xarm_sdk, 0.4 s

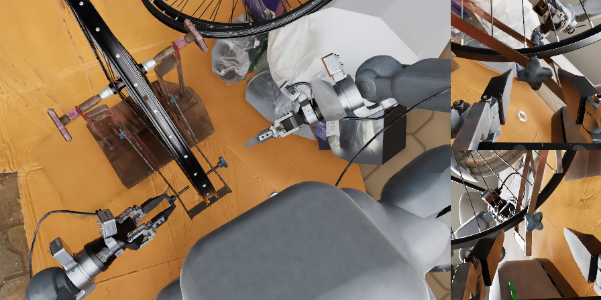R 253 -124 233, 9 96 -26, 15 -27 -95, 61. L 232 94 212, 15 -99 -4, -74 -14 66, 44. Camera 98 27 1428, 14 -8 -99, -50 -87 0
right.set_servo_cartesian([253.2, -123.6, 232.6, -105.5, -9.4, -2.5])
right.set_gripper_position(510)
left.set_servo_cartesian([231.7, 94.1, 211.6, 93.2, -48.7, 6.1])
left.set_gripper_position(368)

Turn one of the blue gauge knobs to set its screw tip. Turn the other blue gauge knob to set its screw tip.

right.set_servo_cartesian([253.5, -123.9, 232.6, -105.5, -9.4, -2.5])
right.set_gripper_position(515)
left.set_servo_cartesian([230.6, 93.3, 211.7, 91.9, -1.1, 8.1])
left.set_gripper_position(354)
